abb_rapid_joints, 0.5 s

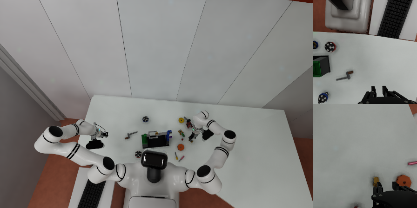R joints 58 75 35 67 86 -75 -5, 349 -264 95, -6 -3 -100, -65 76 2, 32. L joints -63 -19 3 -117 -111 27 -33, 269 361 216, 22 -7 -97, -16 98 -10, 20. Camera -161 6 1423, 51 2 -86, 8 -100 3
T_ROB_R: MoveAbsJ [58.3,75.1,35.0,67.0,86.4,-74.6,-4.9], vmax, fine, tool0;
T_ROB_R: g_MoveTo 32.4;
T_ROB_L: MoveAbsJ [-62.8,-18.7,2.7,-116.7,-111.0,26.6,-33.3], vmax, fine, tool0;
T_ROB_L: g_MoveTo 19.7;

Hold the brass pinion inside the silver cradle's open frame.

T_ROB_R: MoveAbsJ [58.6,79.3,33.6,60.5,84.9,-72.5,-11.3], vmax, fine, tool0;
T_ROB_R: g_MoveTo 32.7;
T_ROB_L: MoveAbsJ [-62.8,-18.7,2.7,-116.8,-110.9,26.6,-33.4], vmax, fine, tool0;
T_ROB_L: g_MoveTo 19.3;
